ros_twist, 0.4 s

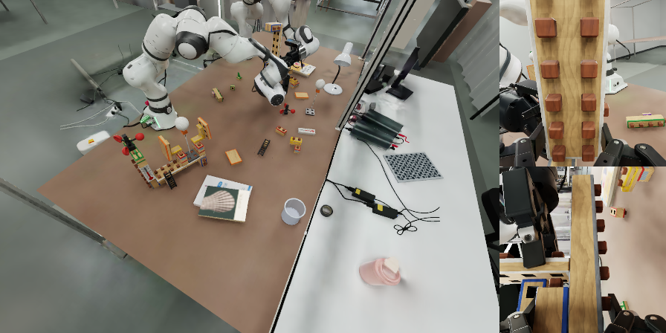R 451 -14 210, -48 87 -15, 10 -12 -99, 76. L 462 31 247, -48 -86 -16, -85 50 -17, 64. Camera 865 -1173 860, -23 55 -80, 89 46 6

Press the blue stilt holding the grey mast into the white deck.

right_twist: {linear: {x: 0.008, y: 0.010, z: 0.002}, angular: {x: 0.00, y: 0.00, z: 0.00}}
right_gripper: {position: 0.035}
left_twist: {linear: {x: 0.000, y: 0.000, z: 0.000}, angular: {x: 0.00, y: 0.00, z: 0.00}}
left_gripper: {position: 0.024}
